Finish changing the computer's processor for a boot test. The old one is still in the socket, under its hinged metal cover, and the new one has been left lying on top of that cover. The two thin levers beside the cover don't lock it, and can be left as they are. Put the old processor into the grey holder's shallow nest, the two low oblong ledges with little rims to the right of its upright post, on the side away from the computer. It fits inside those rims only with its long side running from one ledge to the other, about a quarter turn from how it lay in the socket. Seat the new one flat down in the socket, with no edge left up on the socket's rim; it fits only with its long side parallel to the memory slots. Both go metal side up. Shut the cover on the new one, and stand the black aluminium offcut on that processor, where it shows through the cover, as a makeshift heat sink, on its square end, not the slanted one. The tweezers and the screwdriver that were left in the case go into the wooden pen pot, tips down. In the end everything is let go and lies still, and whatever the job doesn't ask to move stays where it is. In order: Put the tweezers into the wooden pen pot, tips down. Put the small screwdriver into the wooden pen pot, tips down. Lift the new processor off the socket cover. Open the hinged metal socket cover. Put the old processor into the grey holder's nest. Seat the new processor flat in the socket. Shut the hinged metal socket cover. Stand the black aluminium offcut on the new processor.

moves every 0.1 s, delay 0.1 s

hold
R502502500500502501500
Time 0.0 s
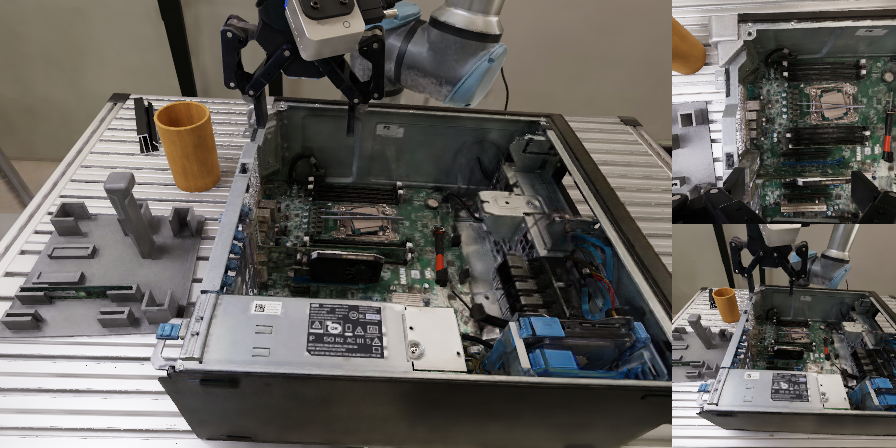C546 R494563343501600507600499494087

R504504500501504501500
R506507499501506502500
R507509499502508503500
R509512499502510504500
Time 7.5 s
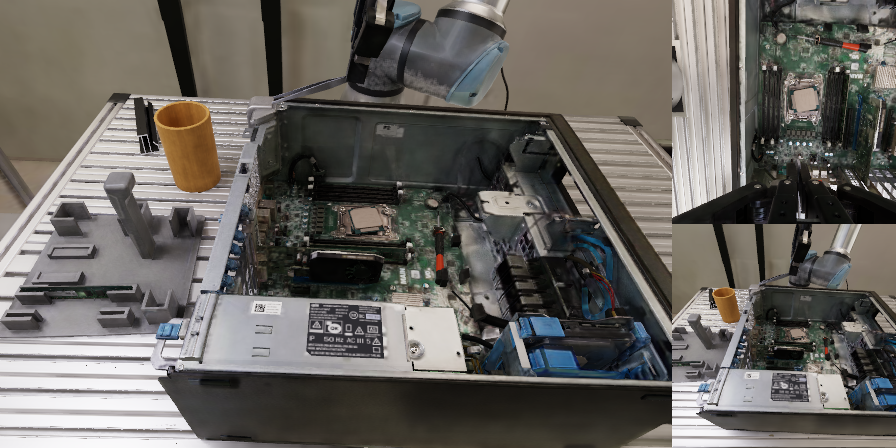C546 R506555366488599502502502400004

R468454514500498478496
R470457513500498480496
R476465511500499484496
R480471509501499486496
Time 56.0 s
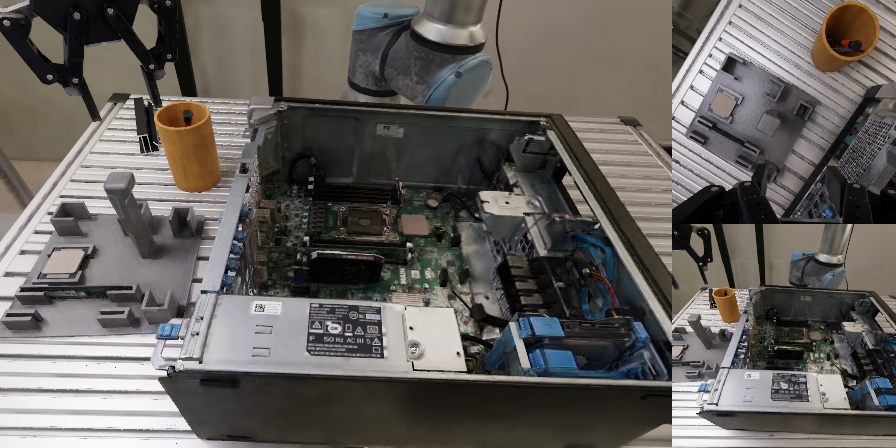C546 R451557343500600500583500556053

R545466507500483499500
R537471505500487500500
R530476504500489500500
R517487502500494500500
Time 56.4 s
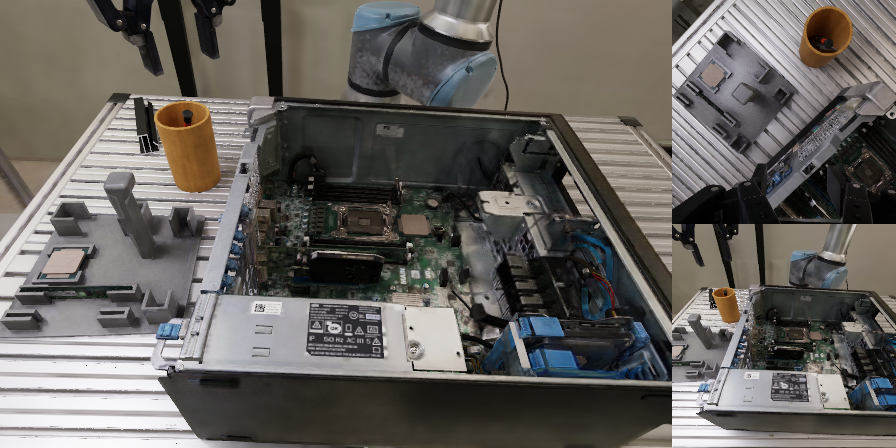C546 R466545346500600500571499571053

R507494501
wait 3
R508506497500498500500
R529523491500491500500
R560547485500482500500
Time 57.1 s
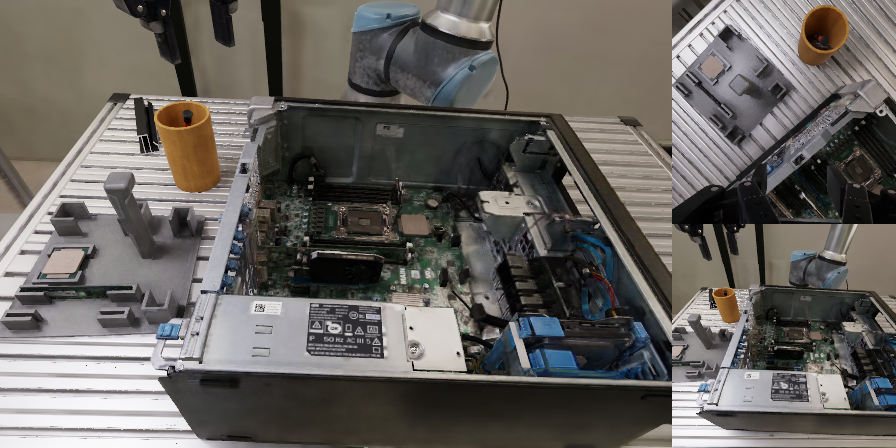C546 R470544346500600500567500574053

R589569486500473500500
R609582496500468500500
R618588512500465500500
R615585529500466500500
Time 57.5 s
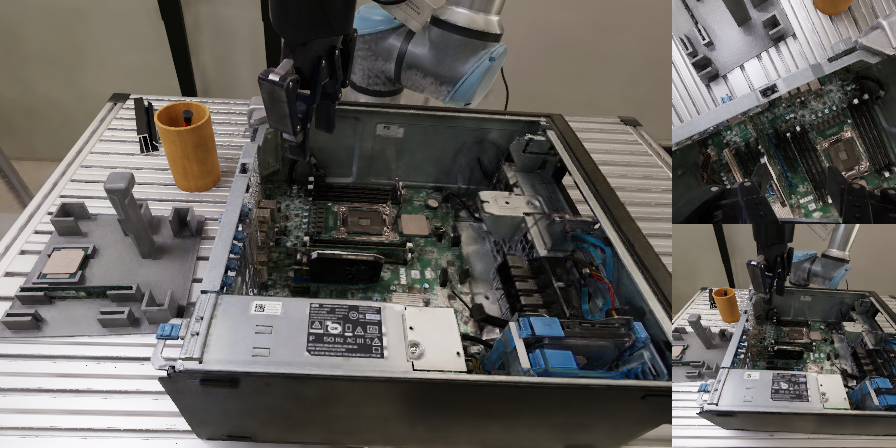C546 R502569343500600500539500592053

R601576540500469500500
R579560542500475500500
R549538532500484500500
R522517516500493500500
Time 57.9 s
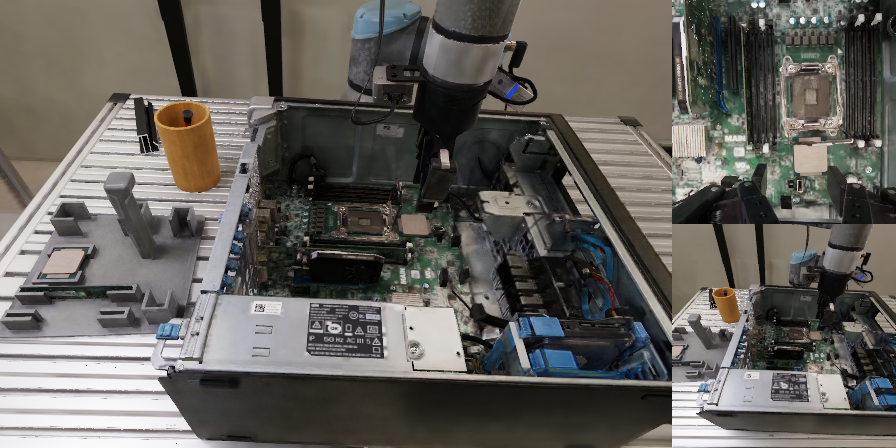C546 R535594356500600500504500600053

R505504504
hold
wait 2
R499505501
R498510502
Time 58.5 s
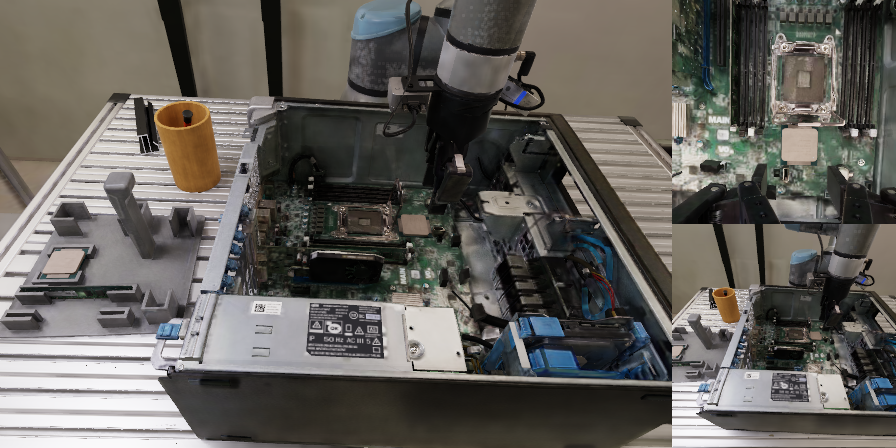C546 R538597358500600500500500600053

R497514503
R496513502
R496513502
R496513502
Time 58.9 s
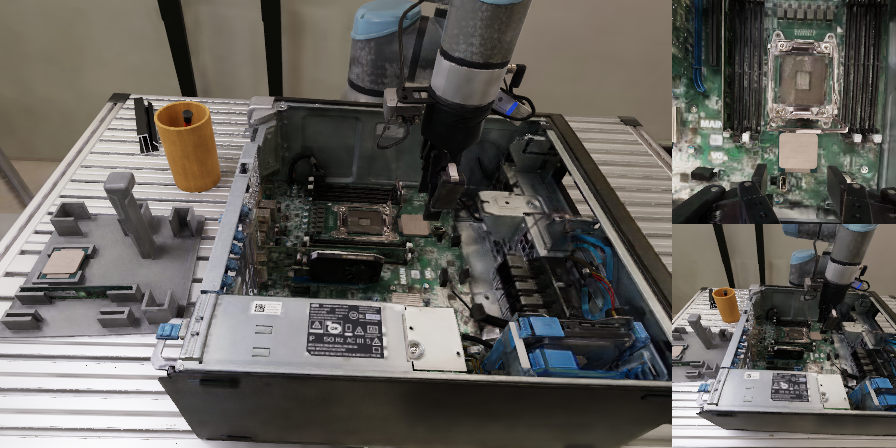C546 R537601359500600500500500600053

R496514502
R496514502
R496514502
R496513502
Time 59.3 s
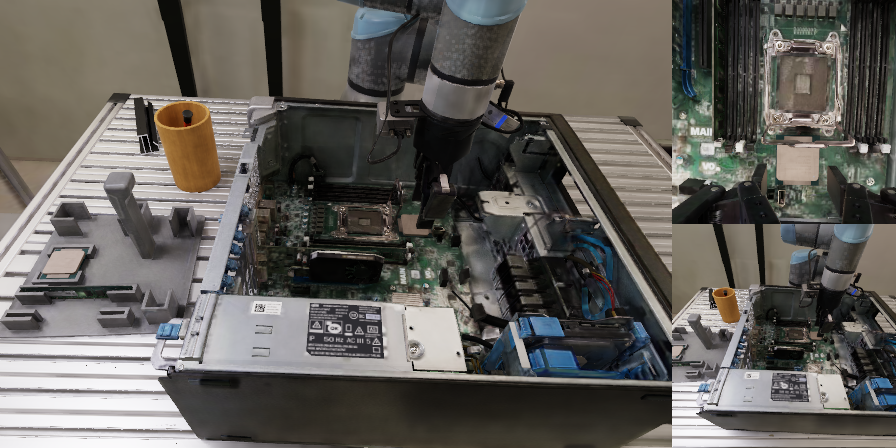C546 R536606360500600500500500600053

R497513501
R499512501
R500510501
R500508501
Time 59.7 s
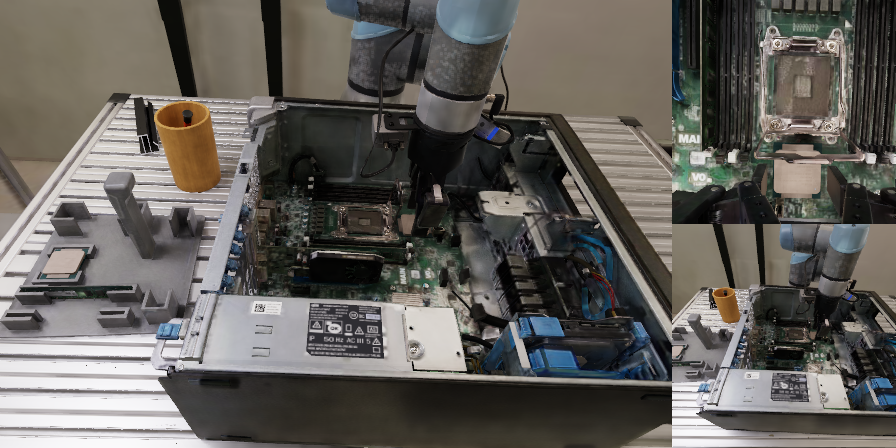C546 R535610360500600500500500600053

R500506500
R500504500
R500502500500499500460
R500501501500499500460
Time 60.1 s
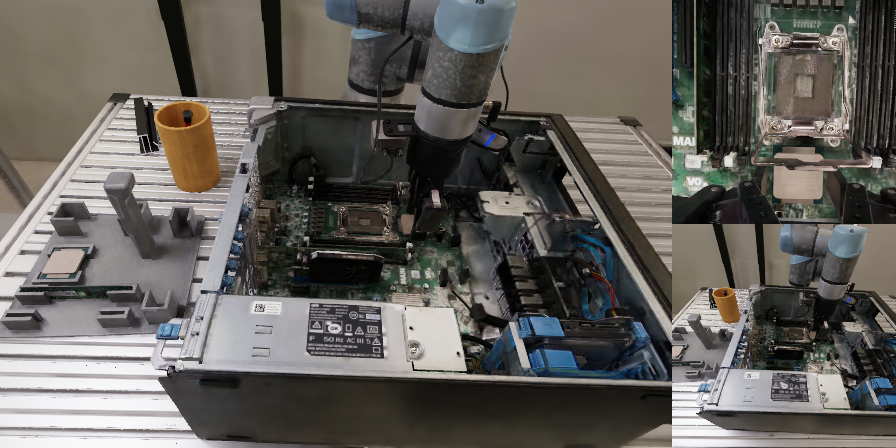C546 R535612360500600500500500600053

R500501501500499500460
R500501501500500500460
R500501501500500500460
R500501501500500500460
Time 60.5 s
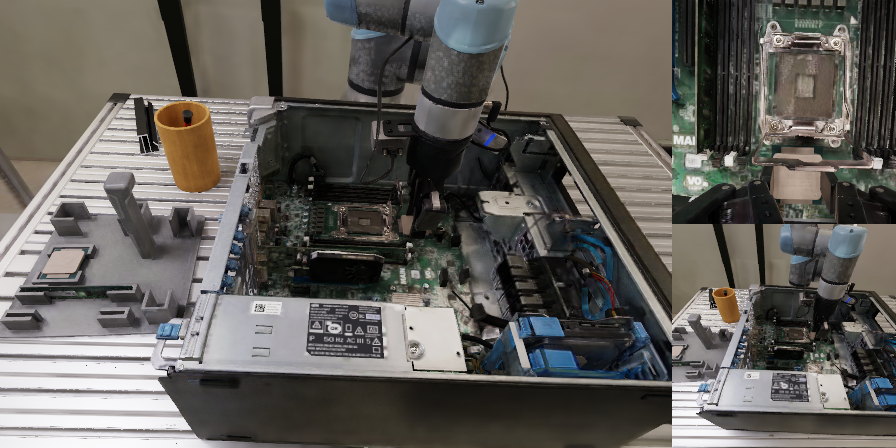C546 R535612360500600500499500600042

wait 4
R500497501
R500494501
R501484500
R502476498
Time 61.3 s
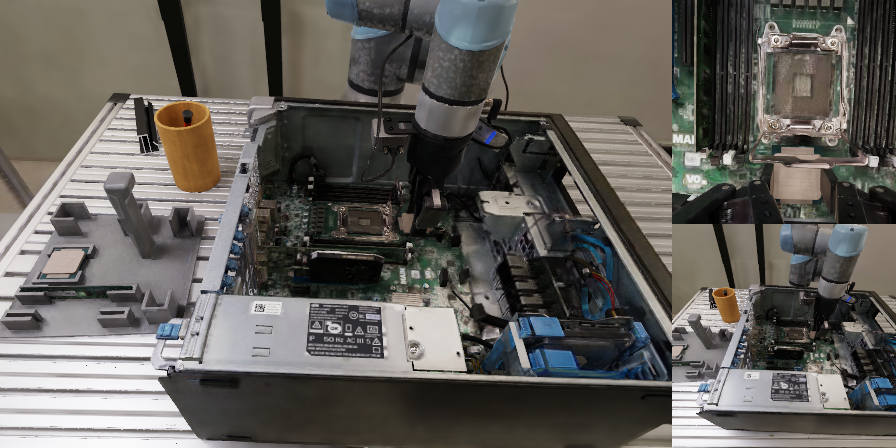C546 R535611360500600500499500600042

R503463497
R504457498
R498448498
R493446498
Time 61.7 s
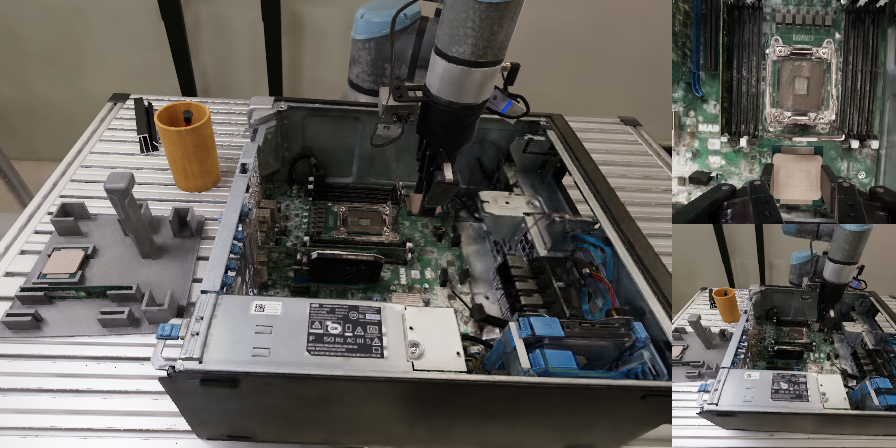C546 R536599360500600500499500600042

R475451499
R463459501
R455467502
R458469502
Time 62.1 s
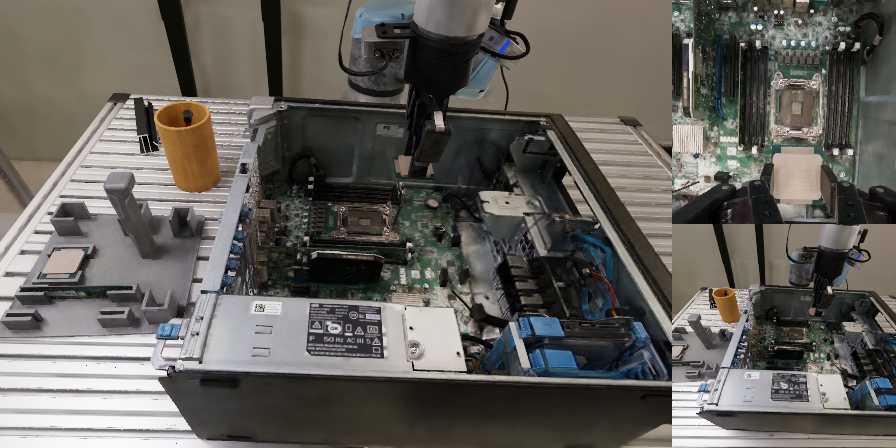C546 R529584360500600500499500600042

R465476502
R471480502
R484489501
R493494500
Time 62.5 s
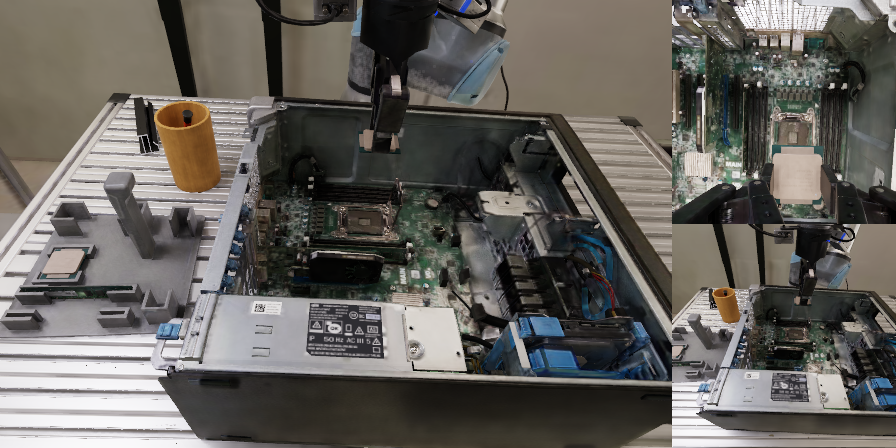C546 R516574360500600500499500600042

hold
hold
R498507498
R497526496
R496553494
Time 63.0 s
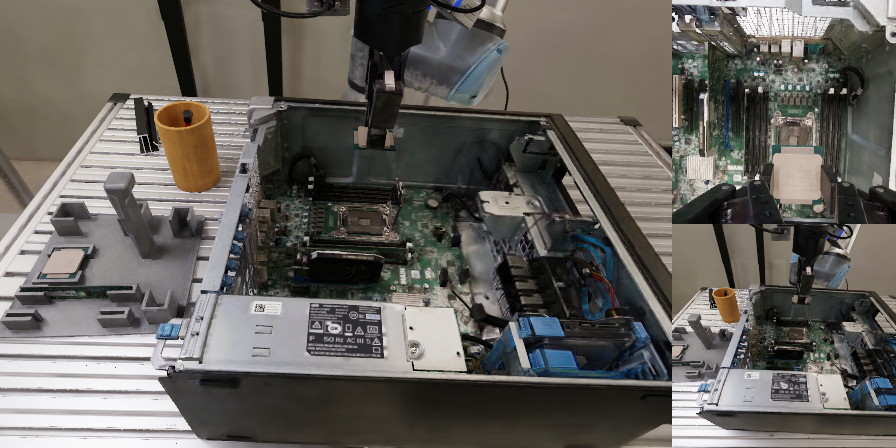C546 R514575360500600500499500600042

R498571498
R501575503
R504565508
R504544508
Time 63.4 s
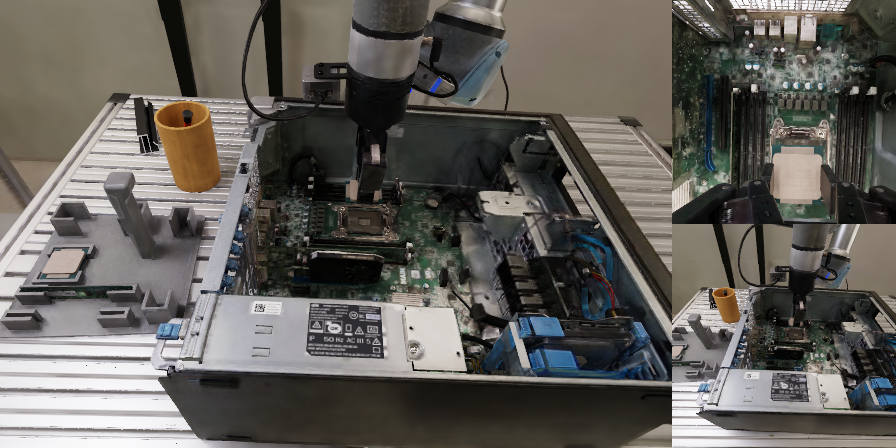C546 R514598359500600500499500600042

R502520505
R501505502
hold
hold
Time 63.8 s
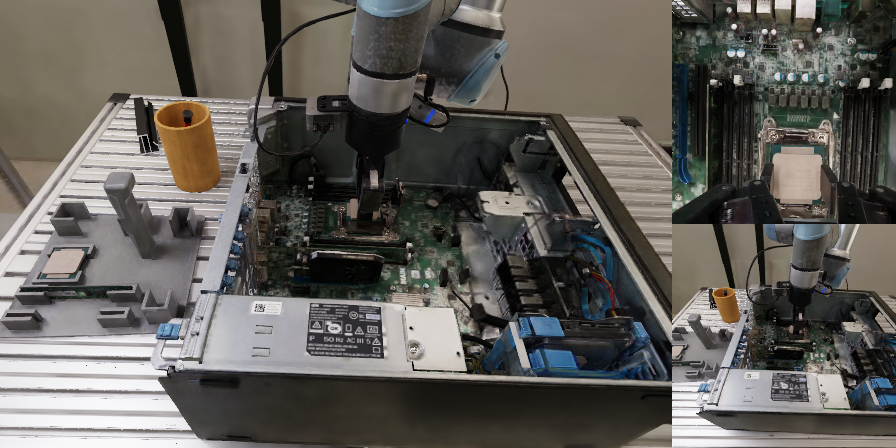C546 R515606361500600500499500600042

hold
R501503500
R502506500
R504508500500501500490
R504509501
R503508501
R501507500
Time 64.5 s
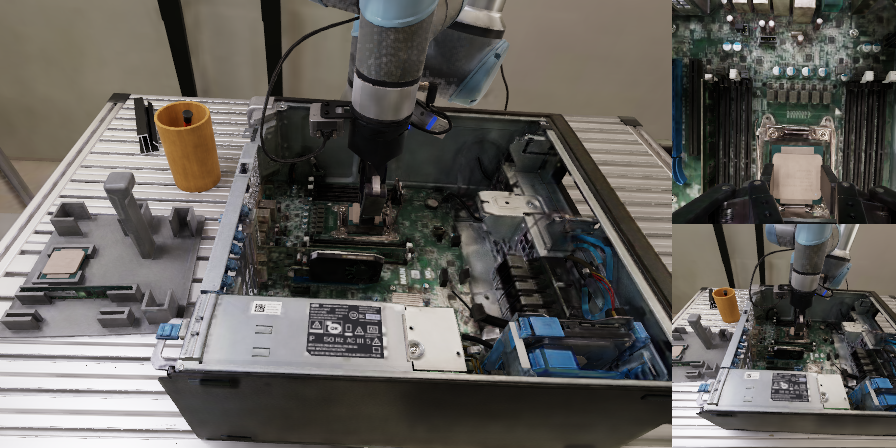C546 R516608361500600500500500600042

R500507500
R500507500
R500506500
R500504500
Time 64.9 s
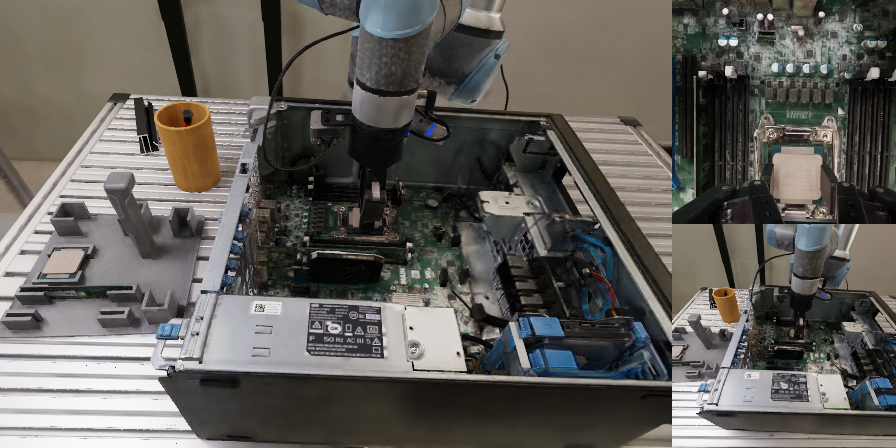C546 R516611361500600500500500600042

R500502500500500500532
R500501501500500500532
R500500500500500500532
R500500500500500500524
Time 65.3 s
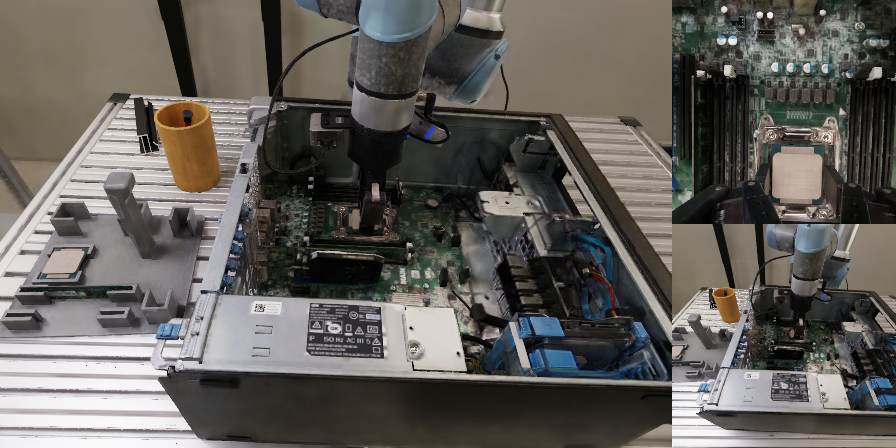C546 R516611361500600500500500600055

R501496499500500500512
R502491499
R506487499
R510486499
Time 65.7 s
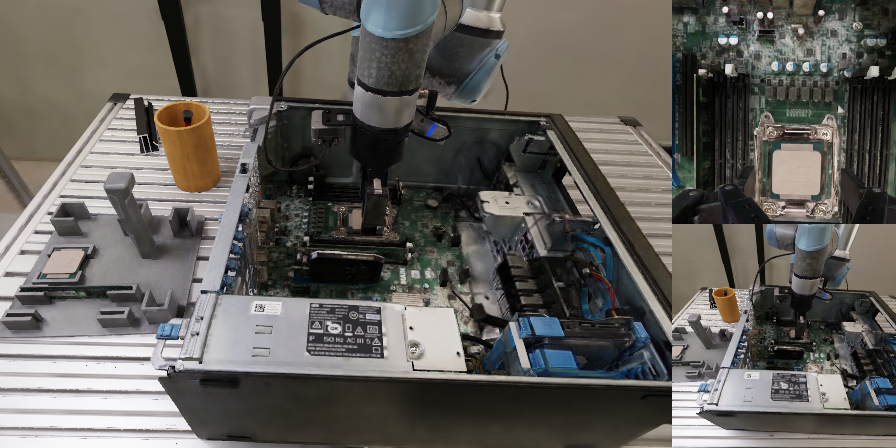C546 R516610361500600500500500600074

R522482499
R530478498
R535476498
R534477499
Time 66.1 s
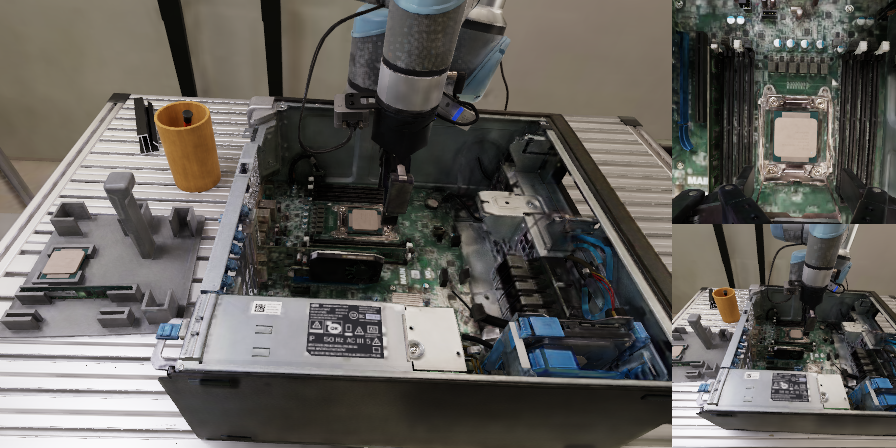C546 R524604361500600500500500600074

R524484499500500500477
R514490499500500500477
R504496499500500500478
R502498499500500500494
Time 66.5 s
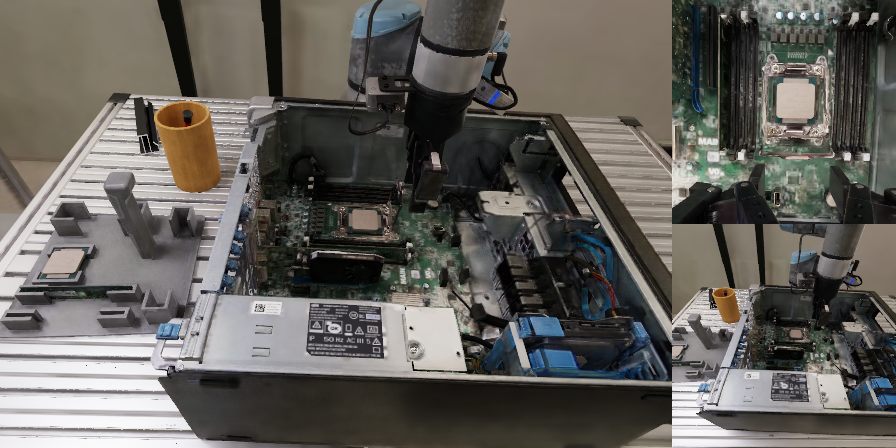C546 R532599361500600500500500600057

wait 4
R497502500
R495505500
R492506501
R491505501
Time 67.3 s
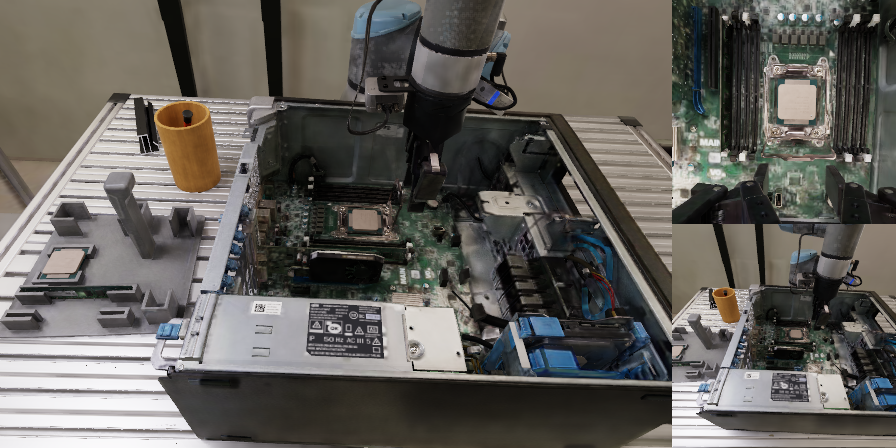C546 R532599360500600500500500600051

R488502501
R486501501
R484502501
R484503502
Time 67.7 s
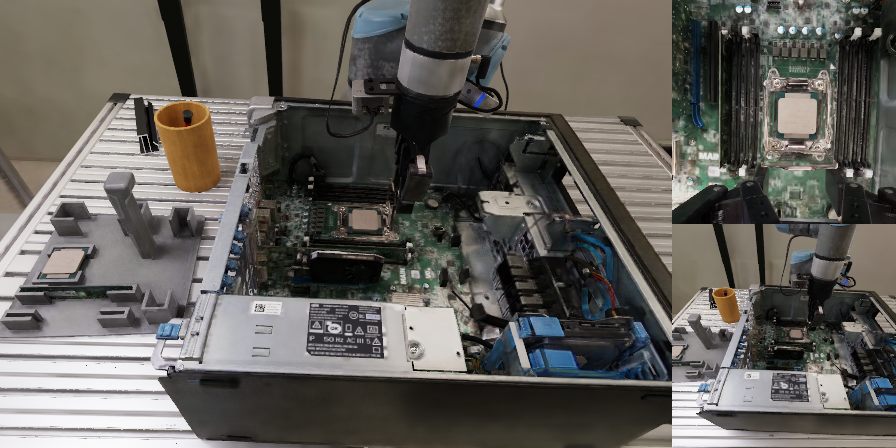C546 R528599360500600500500500600051

R490503501
R490504501
R489506501
R490505501
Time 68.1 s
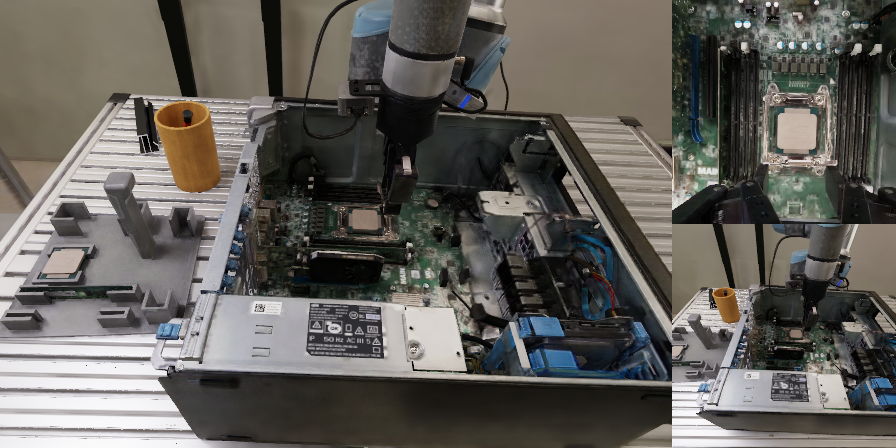C546 R524600360500600500500500600051

R491507502
R490508501
R491508501
R492508501
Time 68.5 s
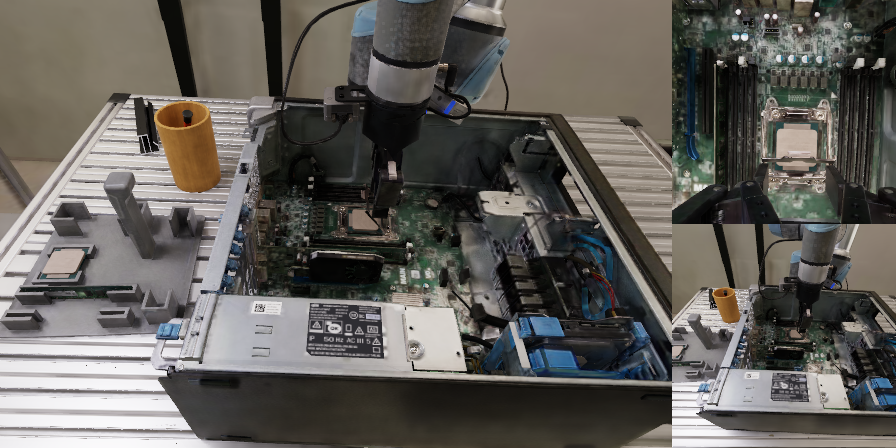C546 R519603360500600500500500600051

R493509502
R491513502
R492513501
R494513501
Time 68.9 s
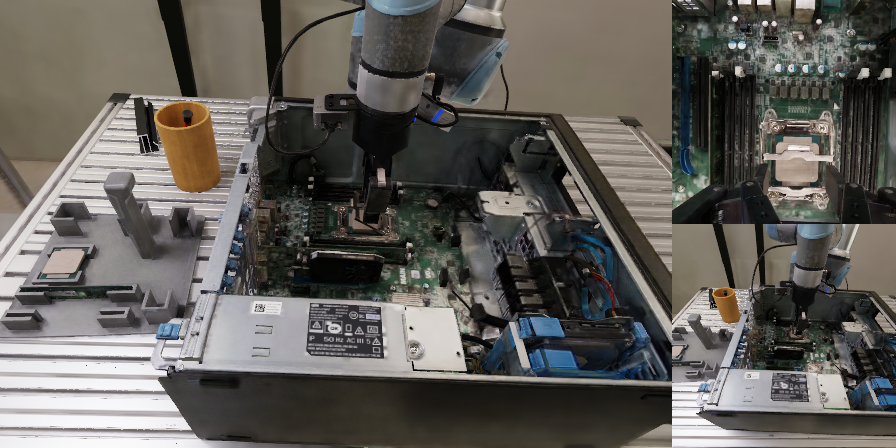C546 R517605360500600500500500600051

R495512501
R497511501
R498509501
R499507501
